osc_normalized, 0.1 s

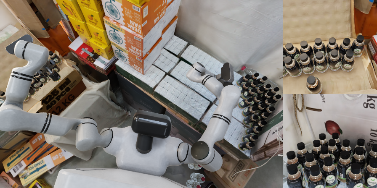R 411 -448 153, 6 -82 -57, -100 -8 0, 63. L 268 529 332, 27 38 -88, 82 -58 0, 25. Camera -85 -4 1073, 38 7 -92, 19 -98 0

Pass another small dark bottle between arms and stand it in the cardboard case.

[-0.011, -0.013, -0.001, -0.001, -0.002, -0.026, -1.00, 0.002, 0.013, 0.001, -0.006, 0.002, 0.017, 1.00]
